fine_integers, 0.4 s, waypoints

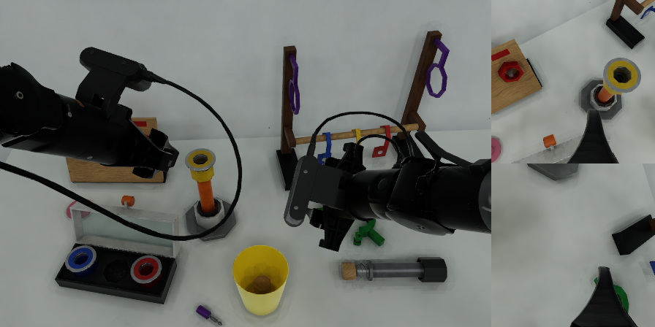R 410 -58 101, 64 34 -69, 77 -30 57, 46. L 396 162 218, 56 -35 -76, -53 -85 0, 50. Camera 10 33 579, 70 2 -71, -1 -100 -4
40998,-5760,10078,21155,17539,11518,4615,39595,16244,21842,26690,-7596,9953,5031

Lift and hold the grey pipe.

35223,-13469,8515,20949,19416,4409,4716,39594,16239,21844,26691,-7604,9955,4993
